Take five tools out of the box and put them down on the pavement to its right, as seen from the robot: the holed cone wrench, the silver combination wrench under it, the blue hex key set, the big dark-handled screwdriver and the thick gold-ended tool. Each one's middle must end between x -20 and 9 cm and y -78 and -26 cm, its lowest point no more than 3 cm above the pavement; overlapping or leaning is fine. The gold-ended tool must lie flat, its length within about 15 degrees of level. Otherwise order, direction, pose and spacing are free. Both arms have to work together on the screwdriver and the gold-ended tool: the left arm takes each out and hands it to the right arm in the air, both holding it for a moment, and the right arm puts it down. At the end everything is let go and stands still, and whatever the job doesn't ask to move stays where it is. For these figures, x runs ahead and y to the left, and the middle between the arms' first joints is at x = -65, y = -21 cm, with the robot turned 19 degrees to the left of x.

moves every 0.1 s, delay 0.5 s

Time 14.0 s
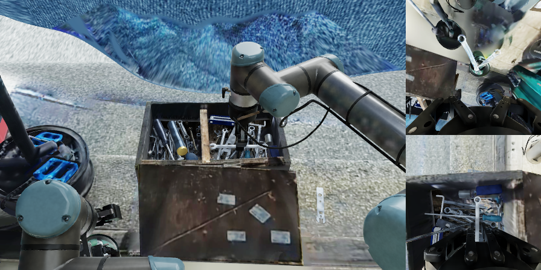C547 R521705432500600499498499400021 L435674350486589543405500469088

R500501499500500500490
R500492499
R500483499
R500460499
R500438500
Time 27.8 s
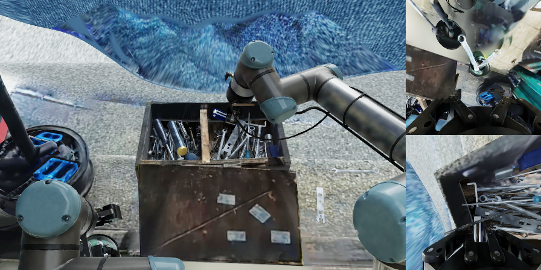C547 R515703461476592530475524406026 L435674350486589543405500469088

R487444501
R492447501
R496462500
R497475500
R498485500
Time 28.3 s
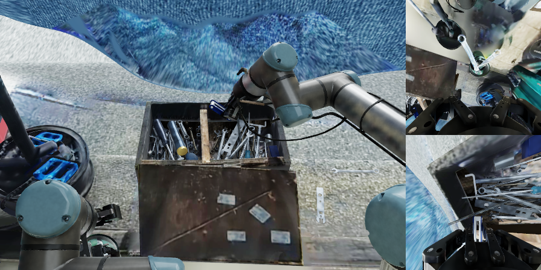C547 R510694461461586532471522407026 L435674350486589543405500469088

R498491500
R499495500
R499497500
R499498500
R499498500
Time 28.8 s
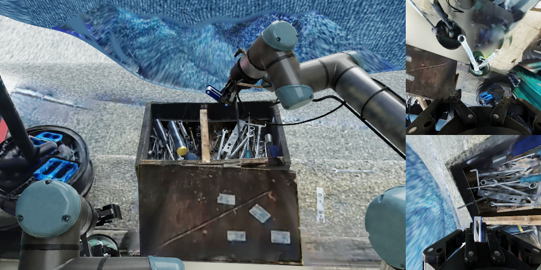C547 R508683462461586532471522407026 L435674350486589543405500469088

R499498500
R499498500
R499498500
hold
hold
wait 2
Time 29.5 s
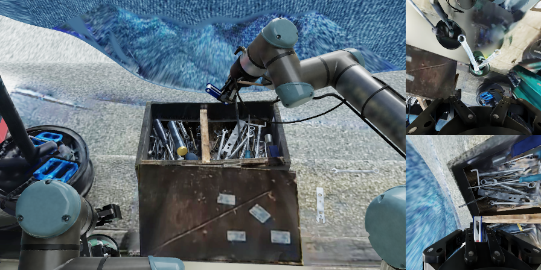C547 R508682462461586533471522407026 L435674350486589543405500469088

hold
R509501499
R518501499499500498490
R542500499499499494490
R563501499498499491490
R584500499498499487490
R598500498498499485490
R607500498498499484490
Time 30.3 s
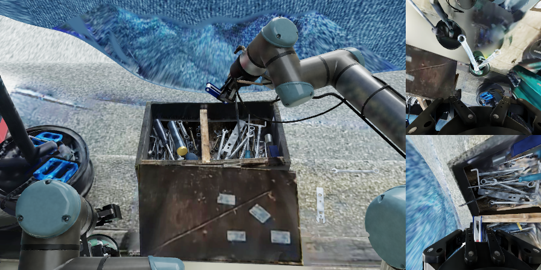C547 R509681462461586533471522407026 L435674350486589543405500469088

R612500497498499483490
R614500497498499483490 L505500508499500500465
R615500497498499483490 L509500516499500500465
R614505497497499482490 L522500538497500499465
R614510497497499482490 L533500558496500498490
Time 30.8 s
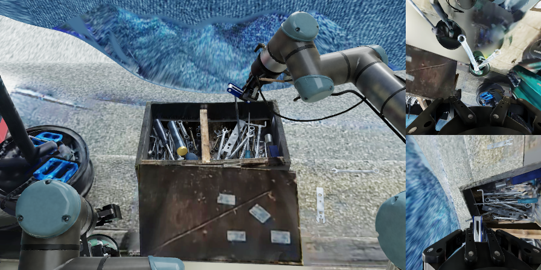C547 R531681462471591531474524406026 L435674350486589543405500469088

R607528496497499482490 L544500576494499498476
R600544496497499482490 L551500589493499498492
R581566497498499483490 L556500596492499498500
R564583498498499485490 L558501600492499498500
R543596498498499487490 L560504601492499498500
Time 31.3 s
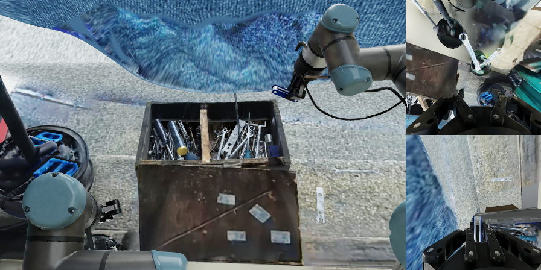C547 R565681462488595529480527406026 L438675356486590542405500469061

R527605498499499489490 L560507602492499497500
R516611498499500490490 L560513601492499497500
R509613498499500491490 L560519601492499497500
R505614498499500491490 L557526597492499497500
R504615497499500492490 L555531594492499498500
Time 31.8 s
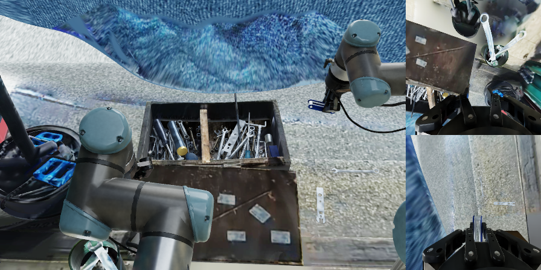C547 R590697461504596527486528405026 L453674383488593535405500468052

R503613497499499492490 L546529578494500498500
R503611497499499493490 L537526562495500499500
R502600497499499495490 L525518541497500499500
R502590497499500496490 L515511525
R501570497 L508506513
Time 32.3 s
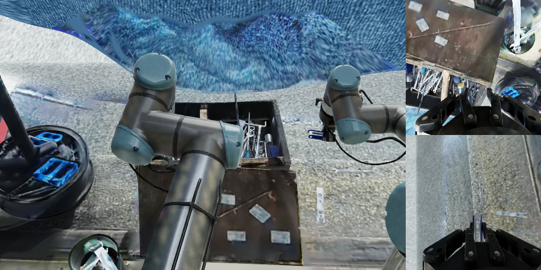C547 R594730461514595526489528405026 L470679414491596527406500467052

R501553498 L504503506
R500535498499500499515 L502502503
R500521498499500500515 L502501501
R500512498500500500515
R500507498500500500515
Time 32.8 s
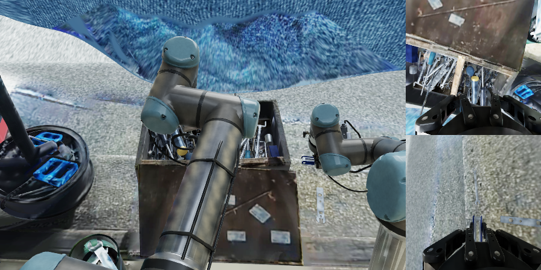C547 R595758461519595526491528404026 L478685428492597523406500466052

R500504498500500500510
R500503499
R500503499
R500503499
R500503499
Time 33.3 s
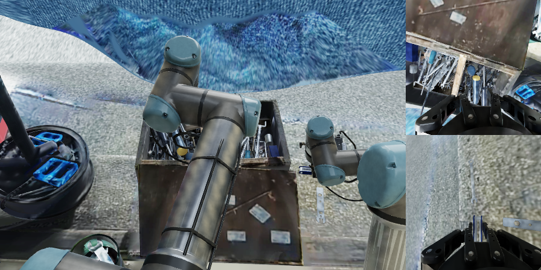C547 R595768461520595526491528404041 L479686429492597523406500466052

R500502499
R500502499
R500502499
R500501499
R501501499
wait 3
R500493499 L499508503500500500487
R500485499 L498516505500500500487
R501463496498498502512 L496533509500499500487
R502443494497496504512 L494549513
R505425486494491510512 L494554514
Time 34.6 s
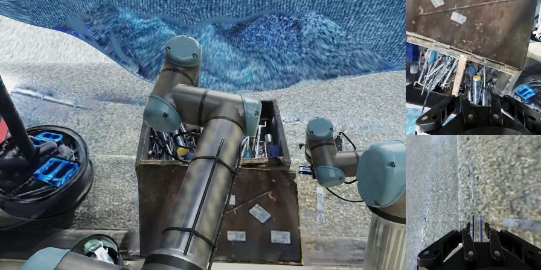C547 R595769461520595526491528404041 L479686429492597523406500466052

R508413477491486515512 L494555514
R511406470489482520500 L495546511
R512402464487479523500 L496537508
R512399461486478525500 L497525505
R512398460486477526500 L498515503
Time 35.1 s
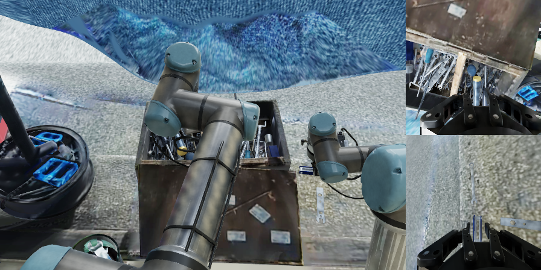C547 R595760460517596524492526404052 L479694432492597523406500466039

R512397459486477526500 L499509501500500500461
R513397459486477526500 L499505500500500500461
R512400460486478525500 L499503500500500500461
R512403461486479524500 L499502500
R510420468489483520500 L499501500500500500470
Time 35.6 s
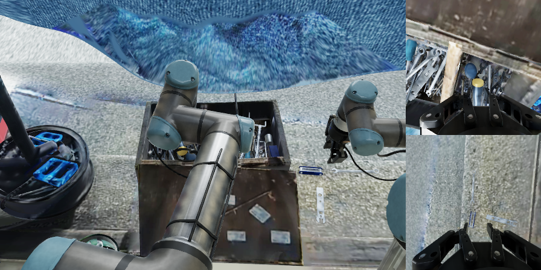C547 R599732450493599511508512401053 L477705434492597523406500466039

R508435474491486516500 L499501500500500500470
R505457483494491511500 L499501500500500500470
R503474489497494507500
R501485494498497504500
R500492497
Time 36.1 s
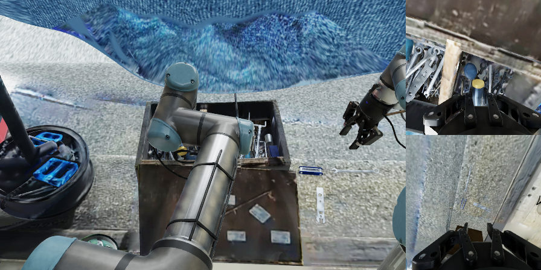C547 R603703439467594491529501404053 L477706435492597523406500466030

R500496499
R500498500
hold
hold
L500492499
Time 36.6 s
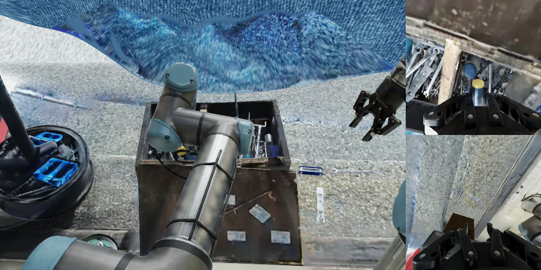C547 R604693434460590484537500407053 L477706435492597523406500466030

L500482499
L500458499
L501435500
L501430500
L501433500
L501451499
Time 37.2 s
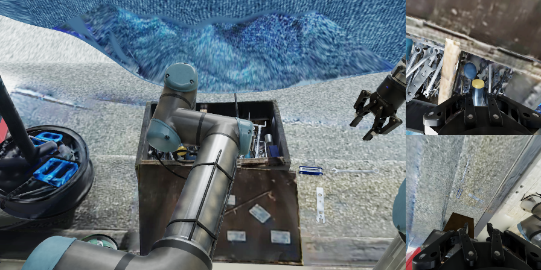C547 R604693434459590483537499407053 L477706434492597523406500466030

L501467499
L500481499
L501489500
L501493500
L501494500
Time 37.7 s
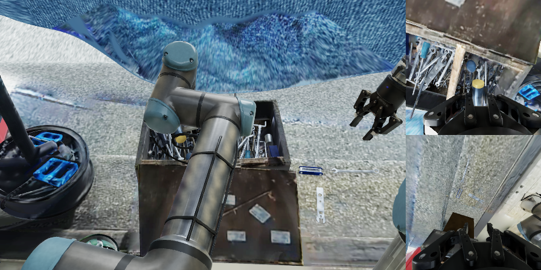C547 R604693434459590483537499407053 L477689435492597522406500466030

L501495500
L501496500
L501496500
L501496500
L501497500
